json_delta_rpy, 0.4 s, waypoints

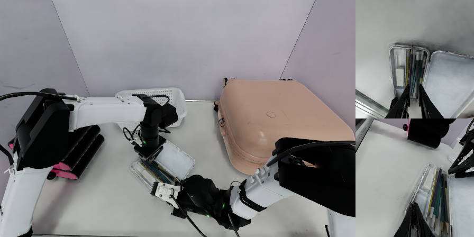R 171 52 26, 37 80 -47, 92 -24 31, 0. L 290 106 62, -2 5 -100, 82 -58 -5, 14. Camera -88 6 601, 75 0 -66, 2 -100 2

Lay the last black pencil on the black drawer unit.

{"right": {"position": {"x": 0.3, "y": 0.1, "z": 0.0}, "rotation": {"roll": 0.0, "pitch": 0.1, "yaw": -0.1}}, "left": {"position": {"x": 3.2, "y": -7.3, "z": -19.6}, "rotation": {"roll": -1.3, "pitch": -0.8, "yaw": 1.1}, "grip": 0.14}}
